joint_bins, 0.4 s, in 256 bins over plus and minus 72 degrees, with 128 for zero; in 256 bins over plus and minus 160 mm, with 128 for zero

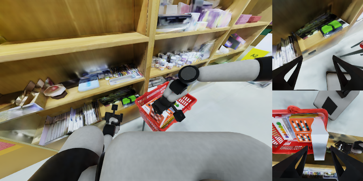R joints -81 55 -90 -125 -62 -47 -42, 323 -78 -284, 12 8 -99, -57 82 0, 68. L joints 45 20 4 -136 -4 39 1, 400 247 -495, 75 13 -64, 0 -98 -20, 89. Torso joints 571. Base. Camera 66 60 138, 70 1 -72, 1 -100 0

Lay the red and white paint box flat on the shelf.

130 127 127 129 125 129 128 193 128 128 128 128 128 128 128 253 128 128 128 128
